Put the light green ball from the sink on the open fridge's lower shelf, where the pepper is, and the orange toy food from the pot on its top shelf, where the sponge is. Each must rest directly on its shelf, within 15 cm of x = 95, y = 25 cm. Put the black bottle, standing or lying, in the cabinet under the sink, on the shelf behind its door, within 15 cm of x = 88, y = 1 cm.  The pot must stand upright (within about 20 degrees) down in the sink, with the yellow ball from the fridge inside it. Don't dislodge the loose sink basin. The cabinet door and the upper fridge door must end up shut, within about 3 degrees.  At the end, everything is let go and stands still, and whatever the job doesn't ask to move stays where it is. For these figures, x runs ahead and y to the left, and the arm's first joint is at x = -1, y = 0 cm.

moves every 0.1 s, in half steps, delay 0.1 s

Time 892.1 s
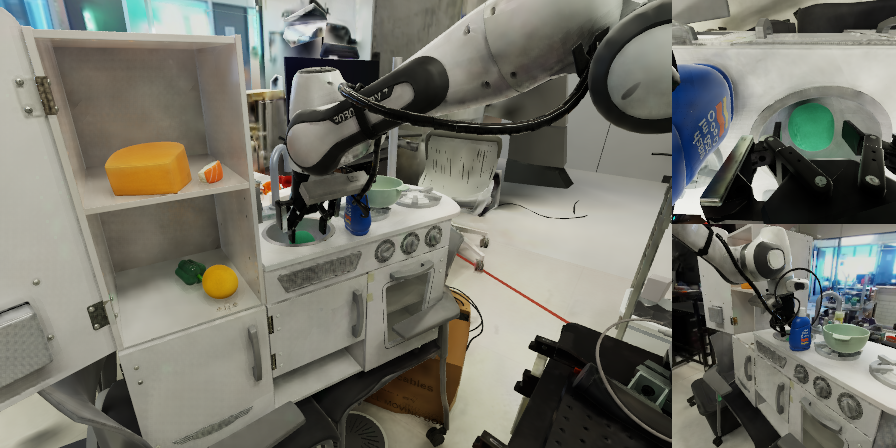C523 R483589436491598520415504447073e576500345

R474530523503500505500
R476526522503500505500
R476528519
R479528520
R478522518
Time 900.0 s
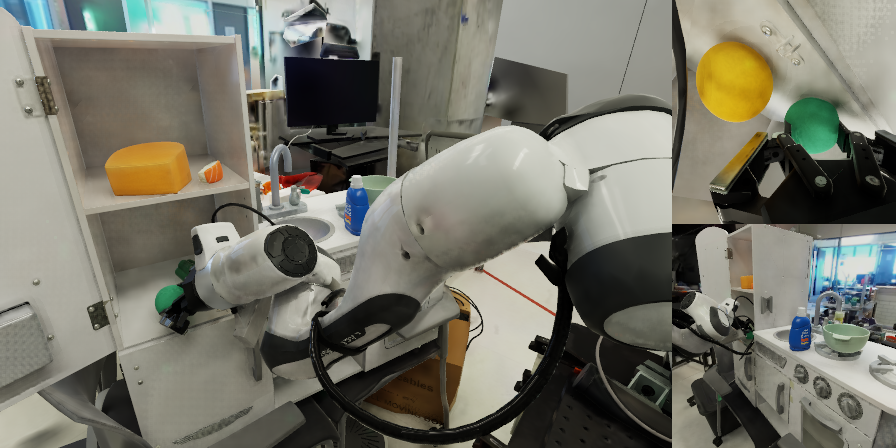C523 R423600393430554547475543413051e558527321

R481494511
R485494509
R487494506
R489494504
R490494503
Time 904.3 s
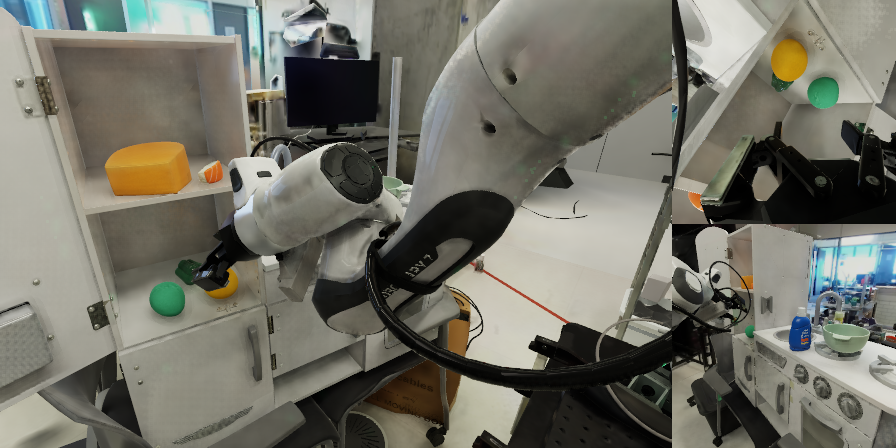C523 R450570388437556553472547416071e567485301

R650414517486506473500
R650416517483502473500
R634430517483500475500
R617440516484498477500
R602448518485496479500
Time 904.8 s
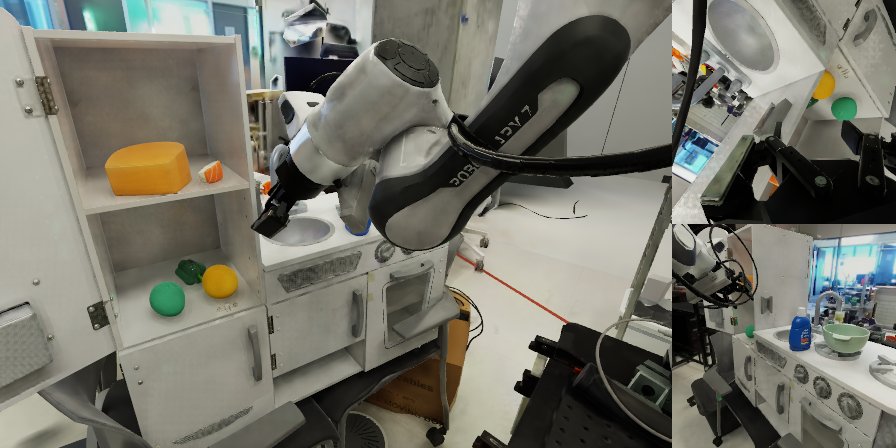C523 R472554396447567551475546415071e584464308

R572468503488496484500
R566474512489496486500
R565478522489496486500
R570478535486496485500
R555484525488498488500
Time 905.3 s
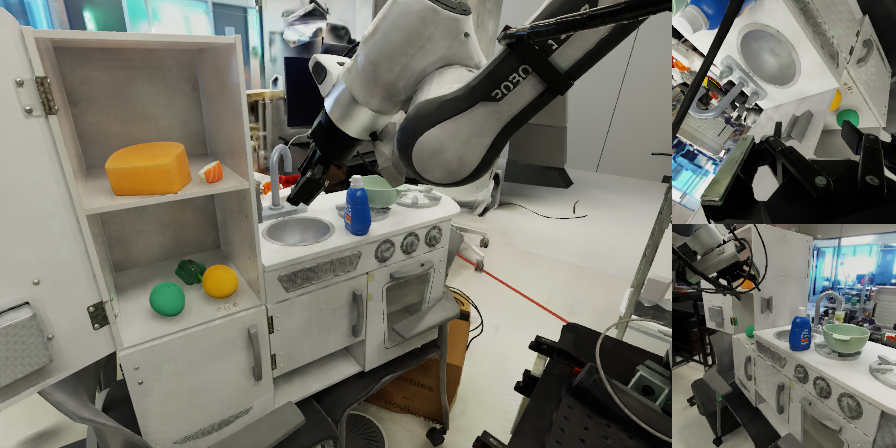C523 R484547403452574547481543412071e599456315

R555482530487498489500
R553484534486496488500
R556484543483496487500
R541488534487496489500
R539486537487496489500
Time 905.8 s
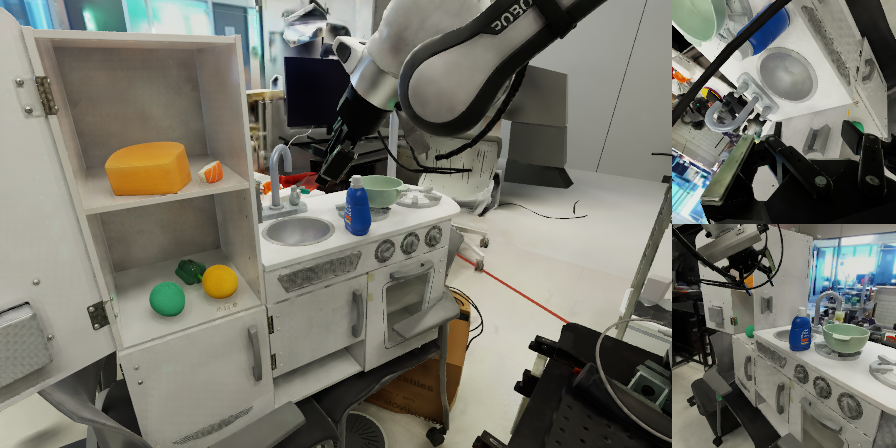C523 R495542414456579542484540410071e606453320

R540488539484496489500
R546488549481494488500
R533490536486496492500
R535494539484494493500
R538502540482494494500
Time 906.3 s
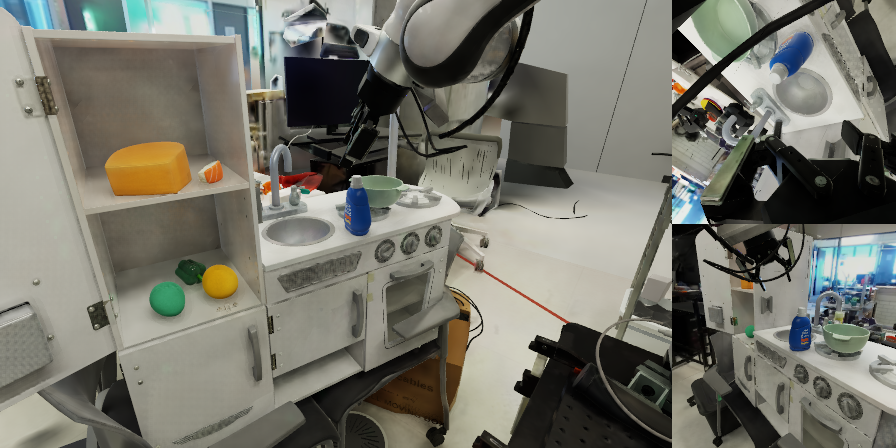C523 R504539424461584537488536407071e610453323

R545506548480492494500
R530506538484494496500
R529514541484494496500
R529524541482494494500
R537532550481492495500
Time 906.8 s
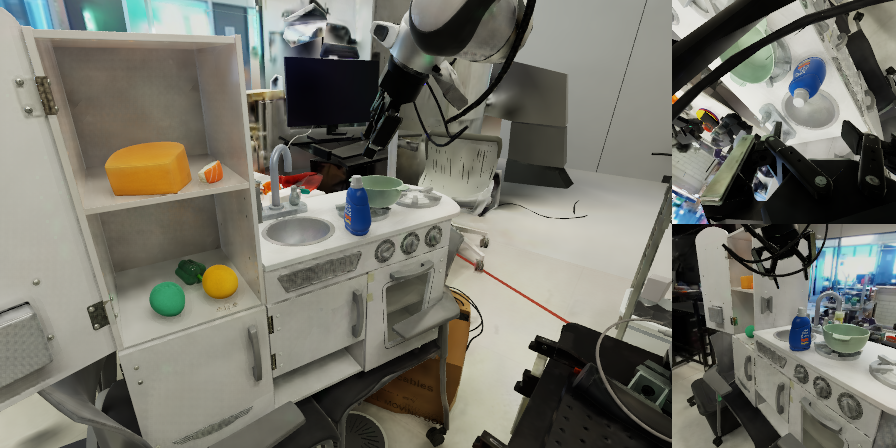C523 R515538432464588530492529405071e612454326

R522528540485494498500
R522530540485494498500
R517530536485494498500
R515530533485494498500
R514528531486496499500
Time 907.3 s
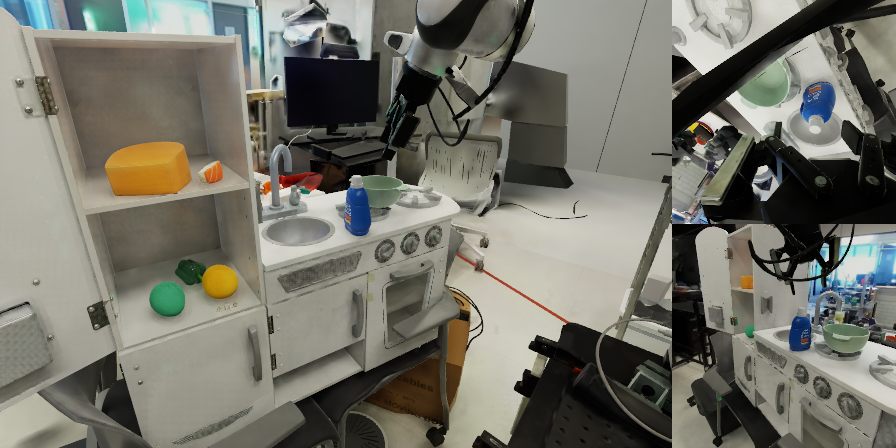C523 R525542441468591524495524403071e612456331

R507524526487496501500
R501522521488496500500
R498520515488496500500
R493518511489496502500
R492518510491496501500
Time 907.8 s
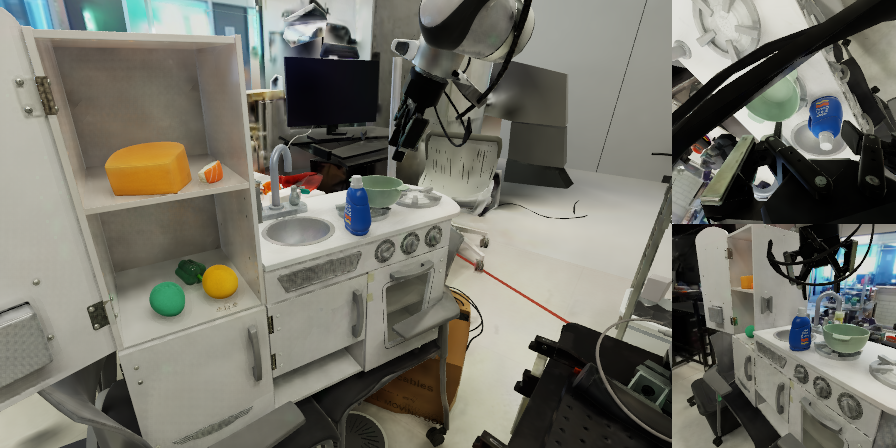C523 R530544446470593521496521402071e611457334

R493518509491498501500
R493518509491498501500
R496516509491498501500
R492514507492498502500
R490514503492498502500
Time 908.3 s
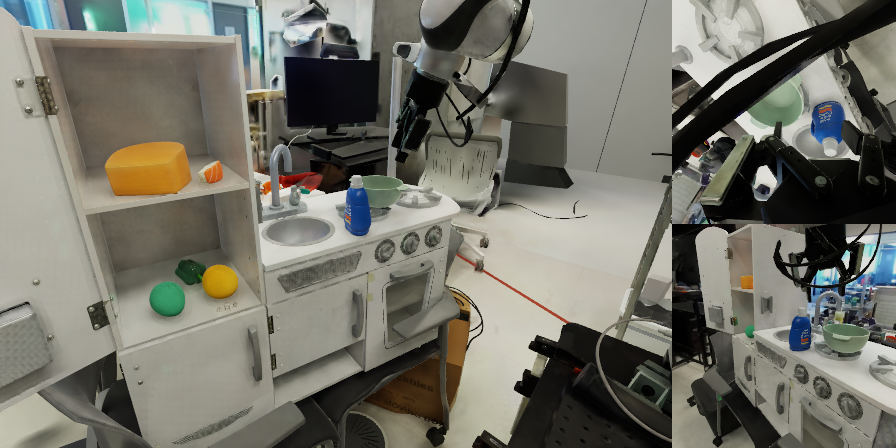C523 R532545448470593520497520402071e611458336

R486512499492498502500
R485512498492498502500
R484512496492498502500
R484512496492498502500
R485510498495498503500
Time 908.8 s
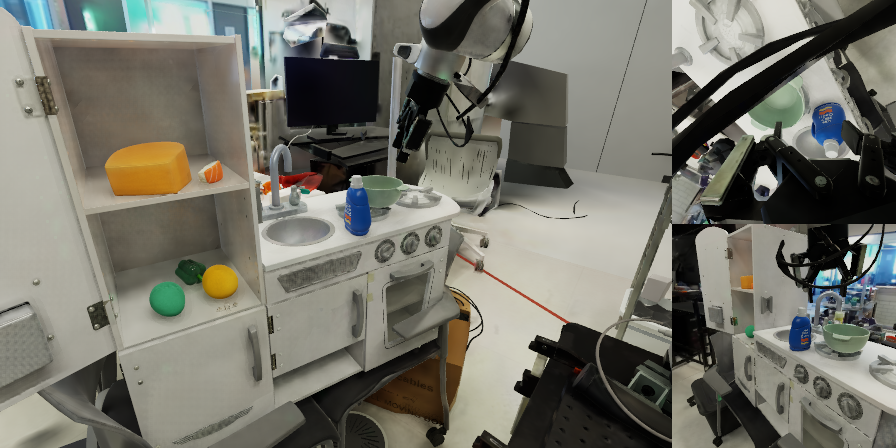C523 R531546448470594519497518402071e611459337

R488506500
R493504500
R497500499
hold
hold
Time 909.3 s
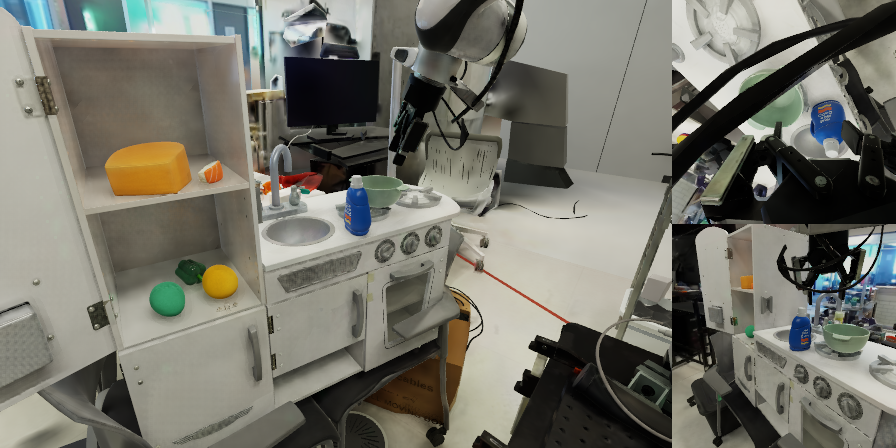C523 R530547448469594517497517401071e610460338

hold
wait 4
R493522504500500500462
R485544509500500500462
R477568516500500500465
R471578522502500499476
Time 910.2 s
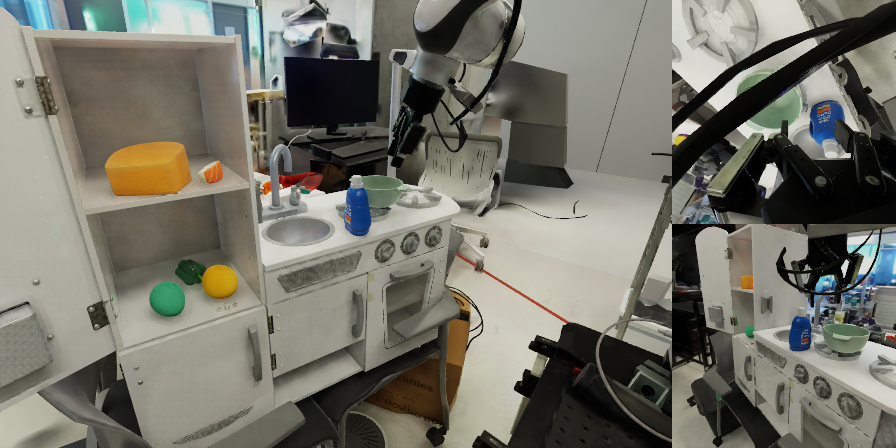C523 R529550448470594516498516401048e609462339

R472572526503500501486
R472560526
R473546525
R477536523
R479528520
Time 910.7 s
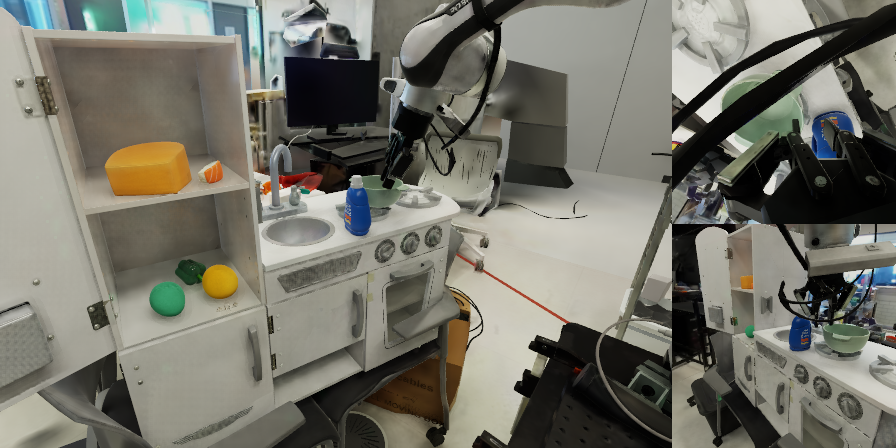C523 R526562450471594515498515401033e605466343

R483520518
R482518516
R482518516
R482518516
R482520516
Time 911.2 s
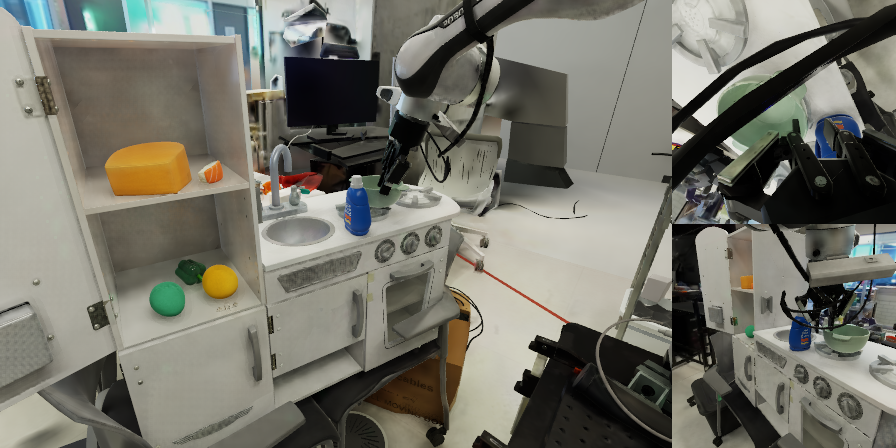C523 R525565451471594515498515401033e604468345

R483518515
R485514514
R486508511
R486504511
R487502510
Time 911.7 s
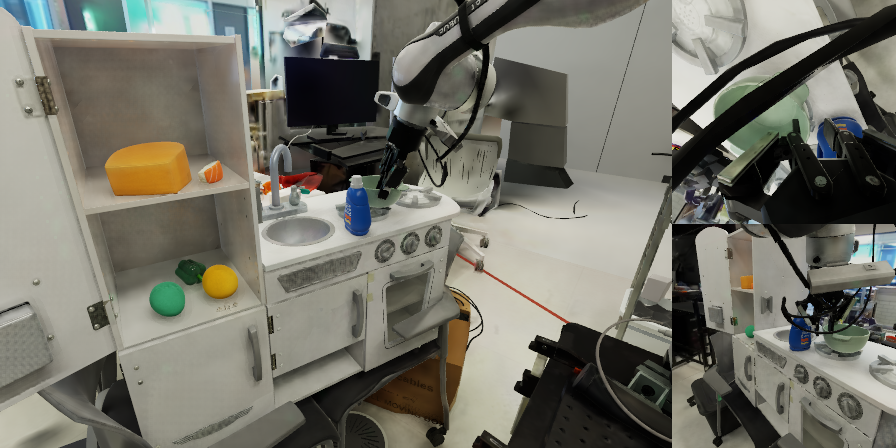C523 R524567451471594516498516401033e603470346

R489504509
R495504508
R499502505
hold
hold
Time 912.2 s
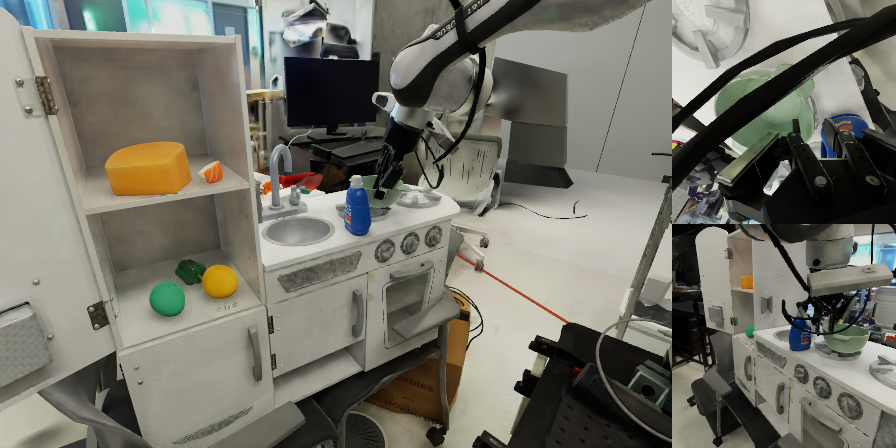C523 R522568453469594517498517401033e602470347

hold
hold
hold
hold
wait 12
R502500499500500500466
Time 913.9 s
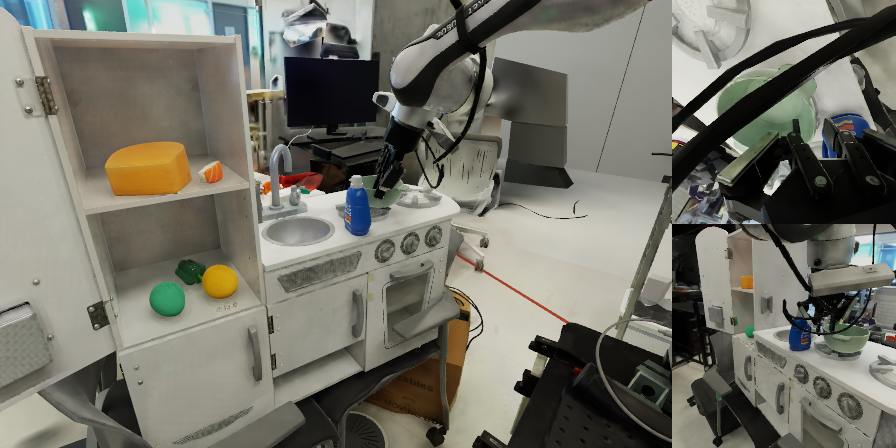C523 R522568453469594517498517401033e602471347

R502500499500500500466
R502500499500500500469
R502500499500500500480
R502500499500500500490
R502500499500500500495
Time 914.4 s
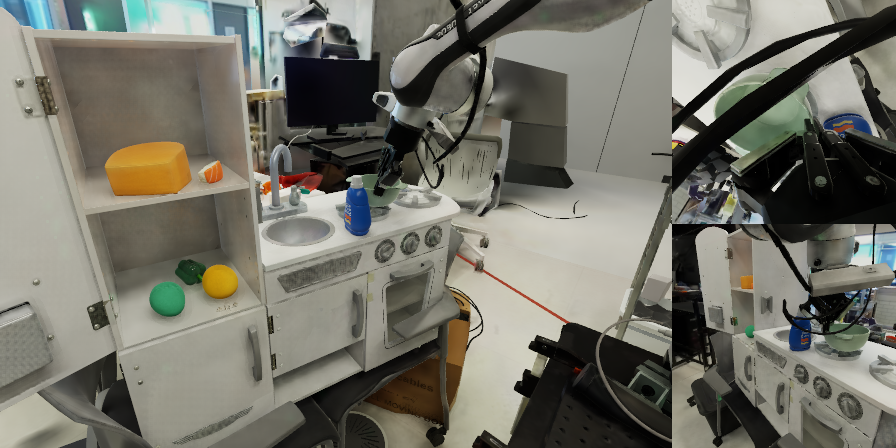C523 R522568453469594517498517401005e603470347

R502500499500500500495
R502500499500500500495
R502500499
R503476501
R505452504
R506412506
R506380506
R489360497499502498495
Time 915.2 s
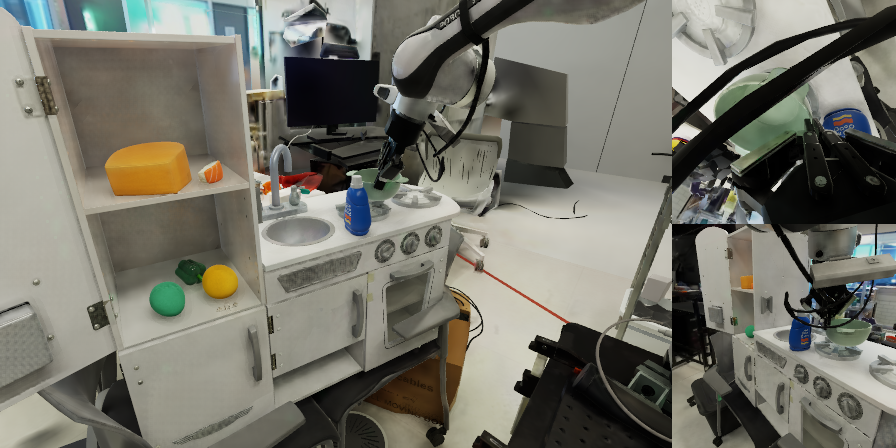C523 R523560453468593517498517401005e604469345

R472356489501506497495
R448394475500512496495
R427432467500516496495
R416466464499520494495
R437488477500516493495
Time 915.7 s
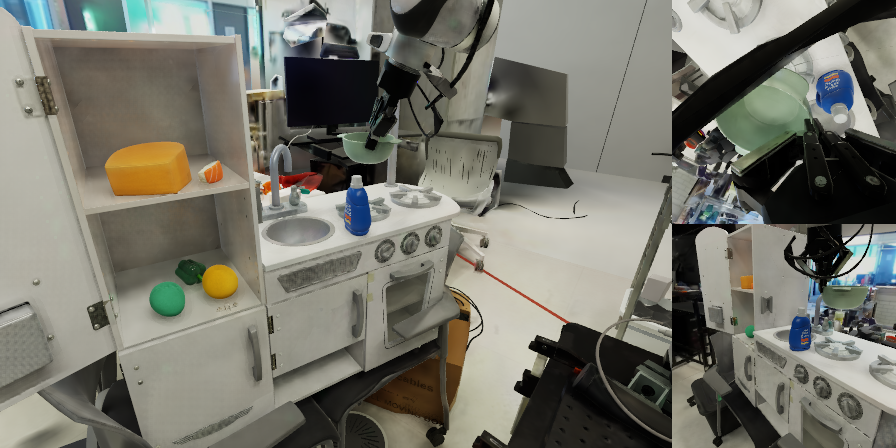C523 R513540448467593517496516401005e604465341

R438496482500518493495
R434502484501518495495
R423502481501520495495
R434502488501518495495
R431506486503518493495
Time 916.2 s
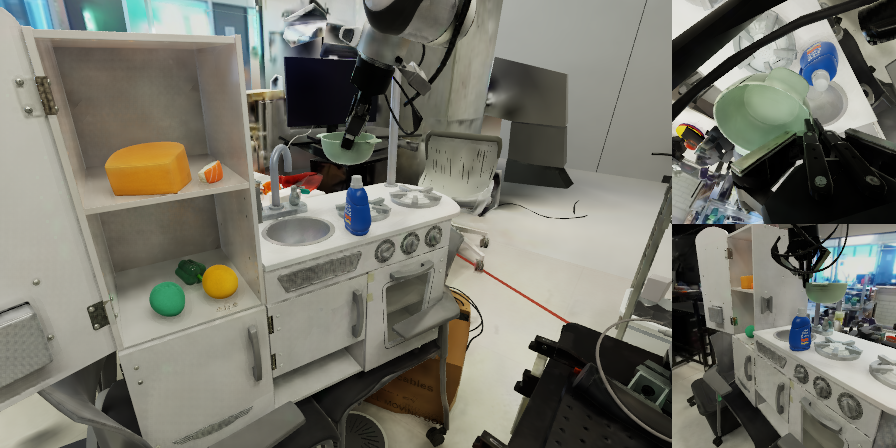C523 R501539440469593518489515402005e599466339

R429508482504518495495
R421512478504520495495
R435510485504518495495
R432516485504518495495
R430520484504520495495
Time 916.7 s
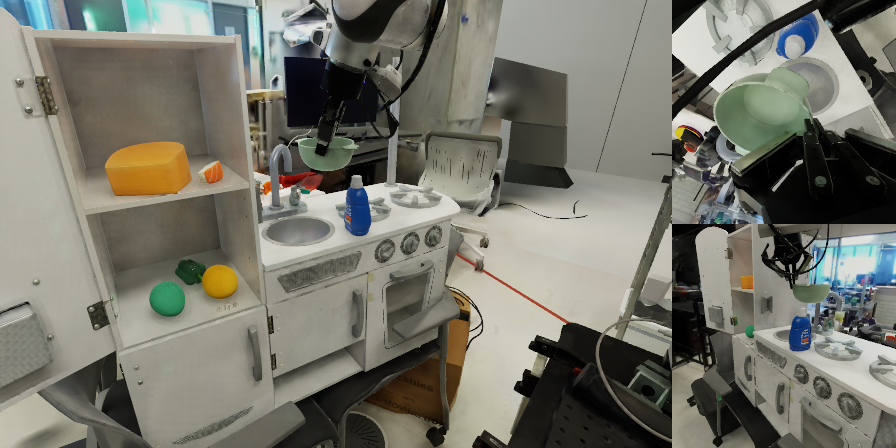C523 R489541433471594520483515403005e592470337

R423526476504522495495
R437522484504518495495
R443538487504516495495
R450554495505514497495
R457560498505514497495
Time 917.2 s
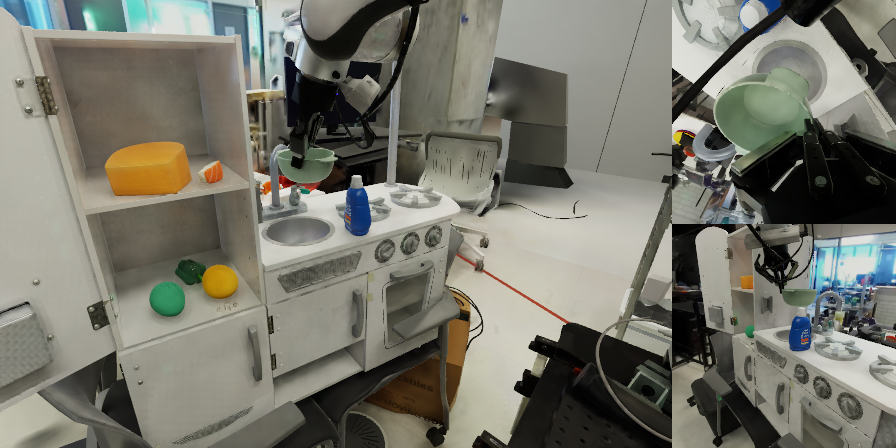C523 R479547427473594520477514404005e586474336

R464574506506512499495
R469584511508510498495
R477580516509510499495
R484584516509508499495
R488586514507508500495
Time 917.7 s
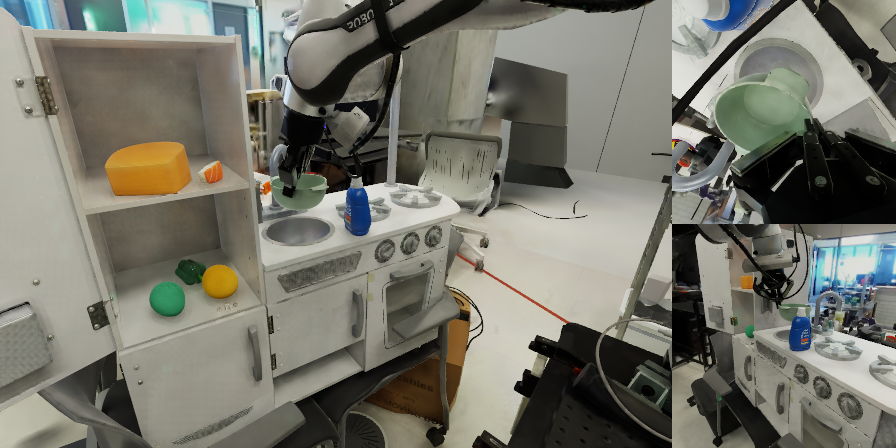C523 R475562426474594521475514404005e582480337

R493580511506508499495
R493572509506508499495
R493560509507506500495
R491550508507506500495
R492534507505506501495
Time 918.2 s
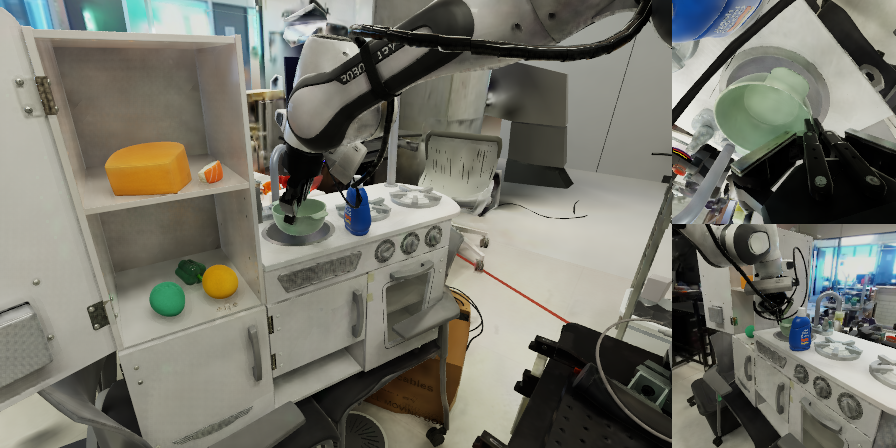C523 R475576426474594522475515404005e580485339

R491528505504506500495
R491524505504506500495
R491522505505506501495
R490522506505506501495
R490524506505506501495
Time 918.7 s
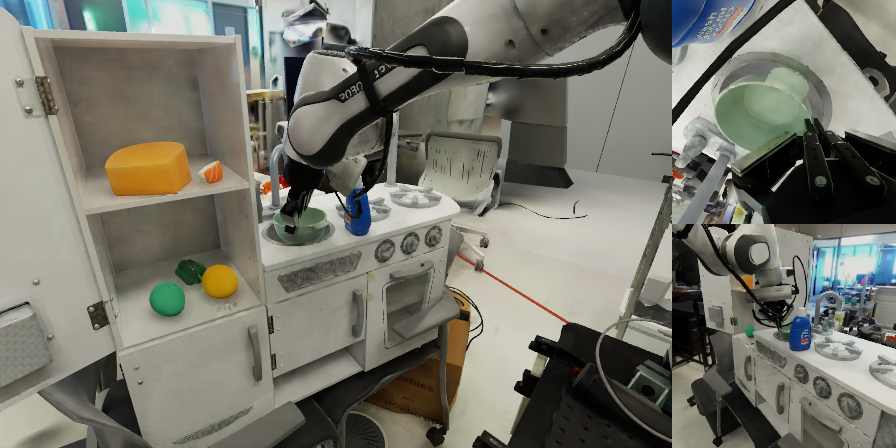C523 R475580427475594522475515404005e579487340

R491524505505506501495
R491522505505506501495
R490516503504506500495
R490510503504506500495
R490504503504506500495
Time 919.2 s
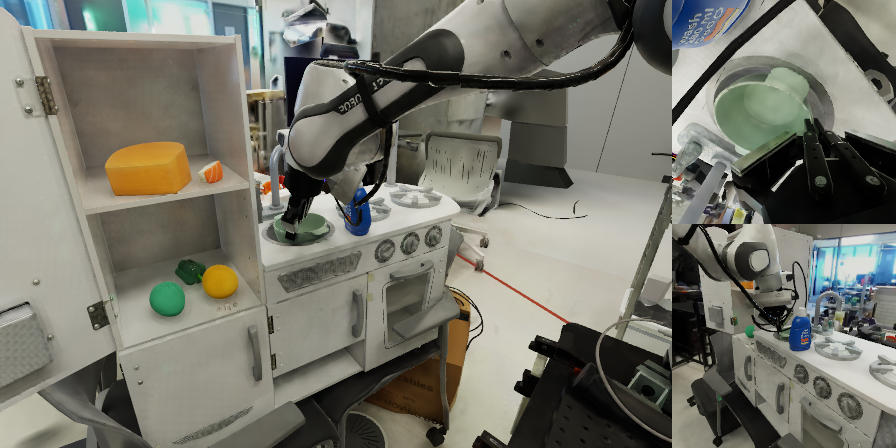C523 R475583427475594522475515404005e578488340

R489502504505506501495
R489502504505506501495
R489502504505506501495
R493502504504506500495
R496502505
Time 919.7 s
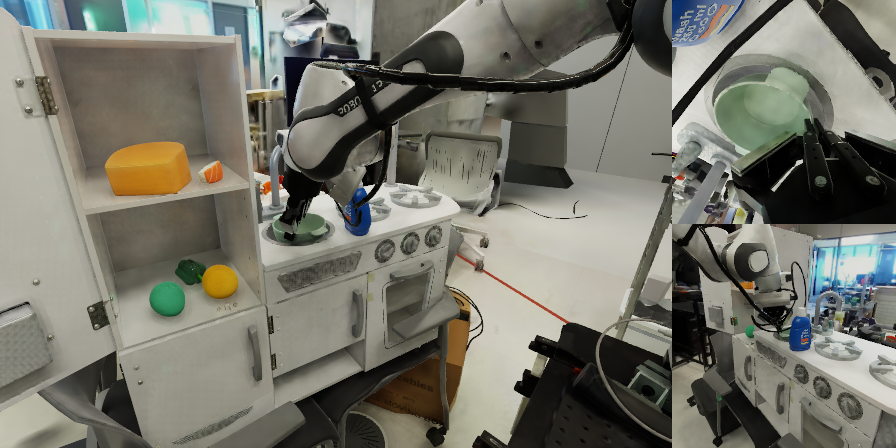C523 R474583426475594523473516405005e578488340

R497502507
R500500507
R499498505
R499498505
hold
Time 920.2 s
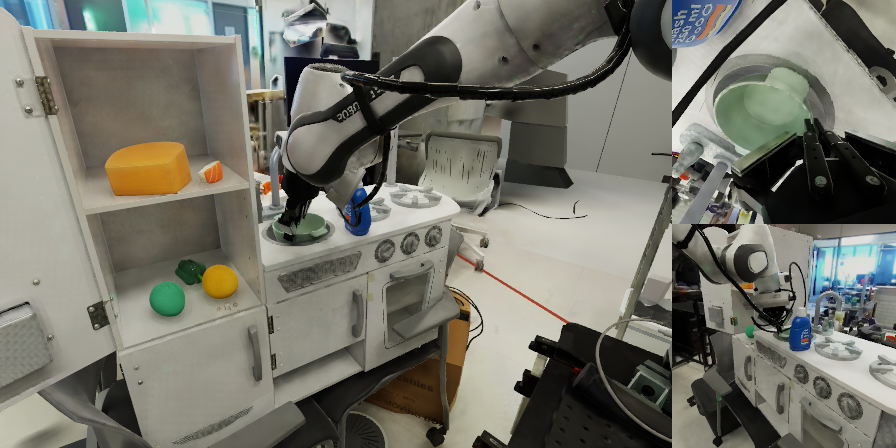C523 R474583427475594525472518406005e577489339

hold
hold
hold
hold
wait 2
R502500499498498501516
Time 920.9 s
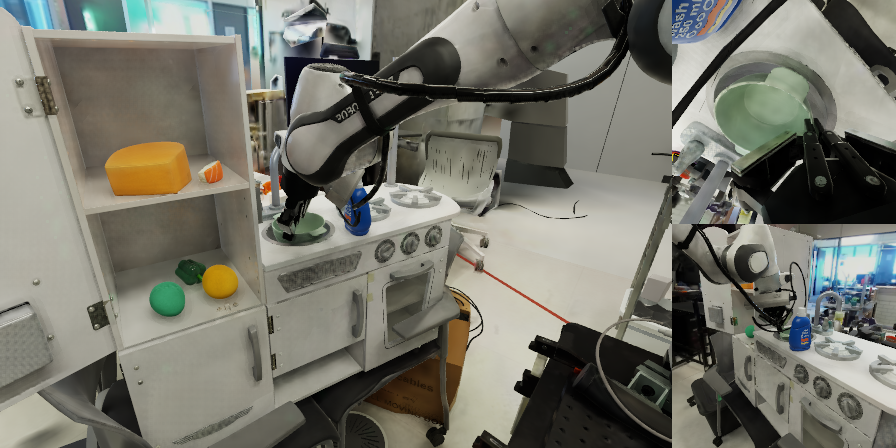C523 R474584427475594525472518406005e577489339

R502500499498498501516
R501500497498498501515
R502500496497498499505
R507480489
R513458483
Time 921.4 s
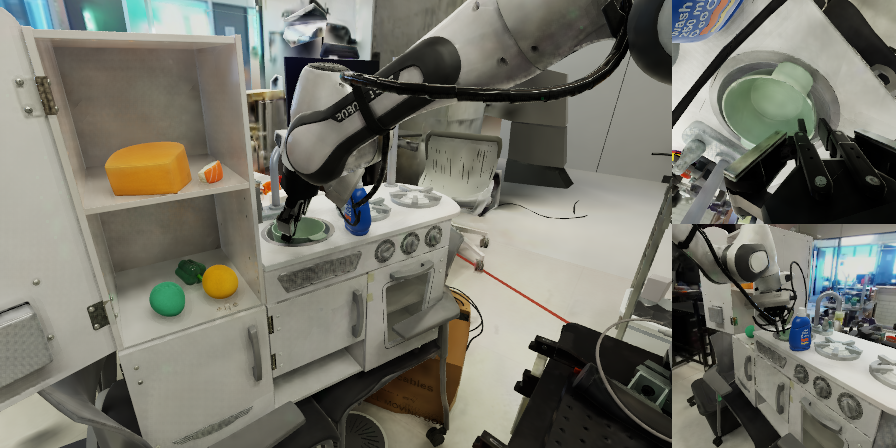C523 R474583428475593525472518406020e577488339

R516436476499510505500
R519422470498522513500
R522420459497536518500
R525424452497542523500
R529436443497546525500
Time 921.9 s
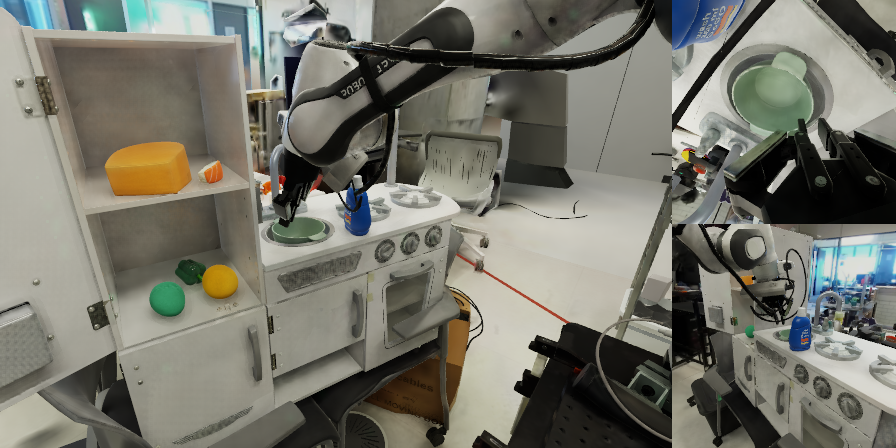C523 R473572426471591529459515410020e579482335

R532446436496548528500
R535458423496550528500
R538468412494552529500
R541478401494552529500
R542484395495550531500
